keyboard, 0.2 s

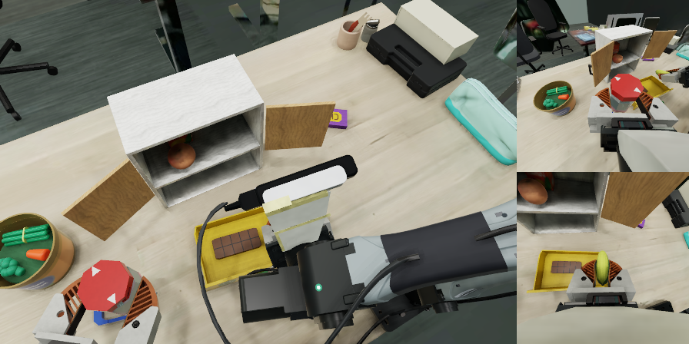R 62 558 196, -9 65 75, 94 -19 28, 33. L -204 494 65, 11 32 94, 99 0 -12, 63. Camera 659, 0 89 46, 100 0 0

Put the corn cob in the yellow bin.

R> f1 x19 L> x15
